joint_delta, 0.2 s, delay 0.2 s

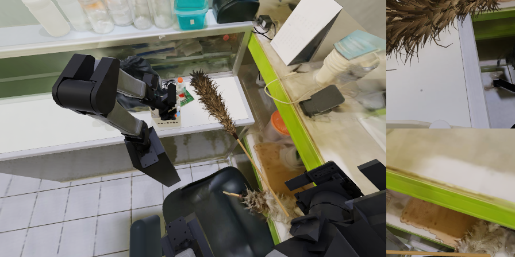R joints -1 72 72 -41 -1 -1, 339 -214 383, 76 0 -65, 0 -100 0, 74. L joints 52 80 18 -11 43 71, 189 315 118, 68 -24 -70, -40 -91 -7, 52. Camera 87 -91 778, 21 39 -90, 88 -47 0

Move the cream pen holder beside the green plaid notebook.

L500518482518524497461
